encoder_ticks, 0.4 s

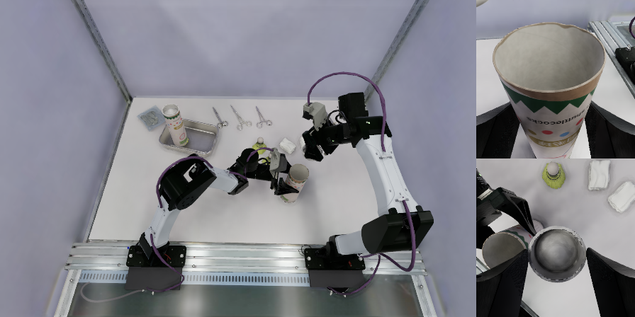R joints 5 81 86 -64 -27 -36, 306 -218 246, 40 49 -77, 75 -66 -2, 65. L joints -51 124 63 61 48 0, 239 -180 131, -15 -99 1, -99 15 -1, 64. Camera -171 16 963, 52 1 -86, 1 -100 -1
2108,2968,3025,1315,1746,1643,65,1469,3455,2767,2742,2598,2052,64

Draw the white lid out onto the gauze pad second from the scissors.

2097,3075,3112,1440,1851,1762,54,1472,3451,2768,2718,2600,2047,50
